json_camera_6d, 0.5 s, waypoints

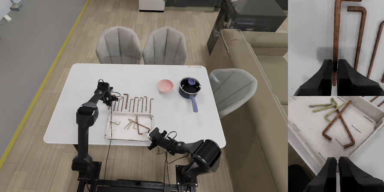R 50 271 1013, -48 -1 88, 72 -58 39, 2. L -267 64 1189, -1 57 82, 100 6 -4, 6. Camera 1045, 0 -56 -83
{"right": {"position": [0.050, 0.271, 1.013], "rotation": [-0.503, -0.816, -0.285, 0.717, -0.578, 0.388], "gripper": 0.002}, "left": {"position": [-0.267, 0.064, 1.189], "rotation": [0.073, -0.817, 0.572, 0.997, 0.064, -0.036], "gripper": 0.006}}

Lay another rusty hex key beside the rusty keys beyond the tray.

{"right": {"position": [0.051, 0.273, 1.014], "rotation": [-0.508, -0.816, -0.276, 0.717, -0.578, 0.389], "gripper": 0.003}, "left": {"position": [-0.265, 0.061, 1.191], "rotation": [0.071, -0.836, 0.545, 0.997, 0.057, -0.042], "gripper": 0.000}}
